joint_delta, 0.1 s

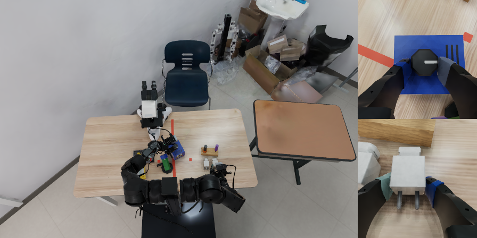R joints -10 39 -37 61 50 -5 36, 244 -274 17, 86 4 -51, 6 -100 1, 36. L joints -45 -20 66 58 -37 -27 22, 361 -11 94, 29 -63 -72, -91 -41 -1, 30. Camera -182 -38 1380, 51 0 -86, -4 -100 -2

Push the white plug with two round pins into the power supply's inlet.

R499505502507502498498464 L500500500500500500500470
